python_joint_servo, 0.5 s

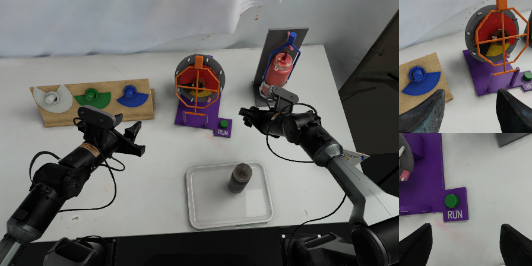R joints 19 86 -56 7 34 32, 350 -176 168, 49 23 -84, -24 -89 -38, 60. L joints -22 59 -43 -12 20 12, 298 166 278, 78 -36 -51, -42 -91 0, 46. Camera -5 -8 871, 42 0 -91, -2 -100 -1
right.servo_j([0.340, 1.495, -0.972, 0.128, 0.590, 0.553])
right.gripper.move(0.060)
left.servo_j([-0.382, 1.028, -0.748, -0.208, 0.351, 0.205])
left.gripper.move(0.046)

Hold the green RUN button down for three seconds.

finish()
